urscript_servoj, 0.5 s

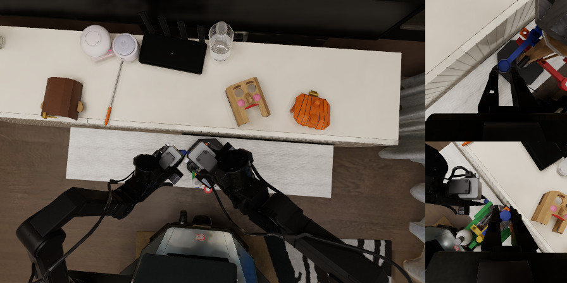R joints 49 98 -82 10 -13 -17, 388 -9 231, 46 57 -68, 78 -63 0, 13. L joints -35 112 -43 -48 5 17, 375 69 43, 54 -46 -70, -64 -77 0, 18. Camera 384 -34 870, 5 1 -100, 8 -100 -1
servoj([0.8634, 1.7152, -1.4376, 0.1745, -0.2289, -0.2995]) # right
rq_move(221) # right
servoj([-0.6066, 1.9520, -0.7473, -0.8385, 0.0891, 0.2941]) # left
rq_move(207) # left

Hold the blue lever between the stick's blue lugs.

servoj([0.8465, 1.7257, -1.3845, 0.1080, -0.2122, -0.3072]) # right
rq_move(226) # right
servoj([-0.6185, 1.9555, -0.7327, -0.8555, 0.1215, 0.2611]) # left
rq_move(255) # left
